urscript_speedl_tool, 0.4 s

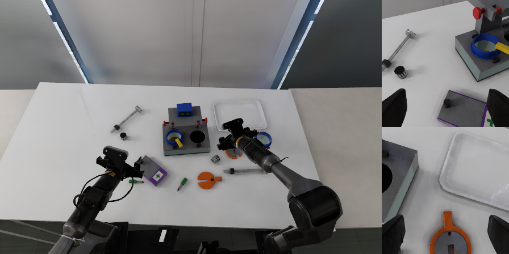R 180 820 494, -15 72 68, 93 -14 35, 83. L -217 755 363, 19 52 83, 95 11 -29, 81. Camera 960, 1 84 55, 100 -1 0

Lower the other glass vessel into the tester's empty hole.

speedl(in_tool([-0.057, 0.099, -0.009, -0.07, 0.16, -0.03]), a=5) # right
rq_move(20) # right
speedl(in_tool([0.000, 0.000, 0.000, 0.00, 0.00, 0.00]), a=5) # left
rq_move(48) # left
